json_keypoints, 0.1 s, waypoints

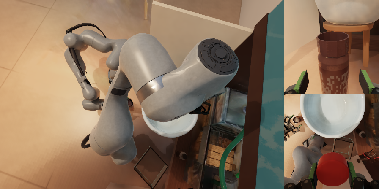R 265 -192 765, 1 1 -100, 84 -54 1, 54. L 46 -28 166, 100 -2 -5, -2 -100 0, 88. Camera 137 -314 1310, 1 30 -95, 100 -5 0
{"right": {"points": [263.4, -193.0, 884.9, 233.9, -172.3, 764.7, 295.9, -211.9, 765.1]}, "left": {"points": [-74.0, -25.9, 171.6, 44.7, -82.1, 165.6, 46.9, 25.5, 165.8]}}

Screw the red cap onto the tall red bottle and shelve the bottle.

{"right": {"points": [263.3, -192.9, 884.9, 250.5, -183.0, 764.8, 279.3, -201.2, 765.0]}, "left": {"points": [-62.1, -26.0, 165.2, 56.5, -82.5, 161.2, 59.1, 24.7, 162.1]}}
